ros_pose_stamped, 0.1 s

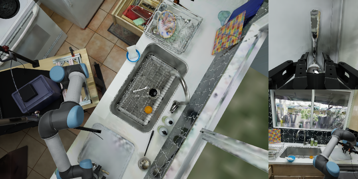R 60 -778 275, 0 0 -100, -73 -68 0, 28. Camera 474 -352 1576, 3 9 -100, 96 -26 0
pose: {position: {x: 0.0595, y: -0.7781, z: 0.2746}, orientation: {x: -0.916, y: 0.401, z: 0.000, w: 0.001}}
gripper: {position: 0.0281}

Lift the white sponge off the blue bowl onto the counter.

pose: {position: {x: 0.0620, y: -0.7767, z: 0.3002}, orientation: {x: -0.918, y: 0.397, z: -0.001, w: 0.002}}
gripper: {position: 0.0282}
